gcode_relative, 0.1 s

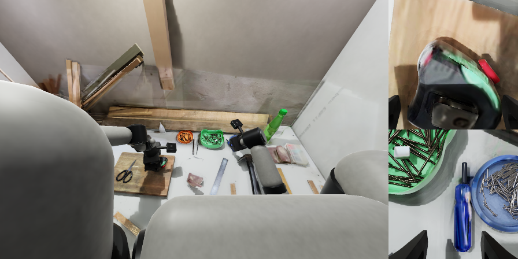R 487 -148 58, 47 19 -86, 37 -93 0, 41. L 391 244 45, 1 -6 -100, -98 -20 0, 83. Base. Camera 65 62 607, 70 0 -72, 0 -100 0

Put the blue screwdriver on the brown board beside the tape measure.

T1 G91 G1 X0.0 Y0.0 Z0.0 A0.0 B0.0 C0.0 S42.3
T2 G91 G1 X0.8 Y0.4 Z13.3 A-0.2 B0.0 C-0.2 S84.1
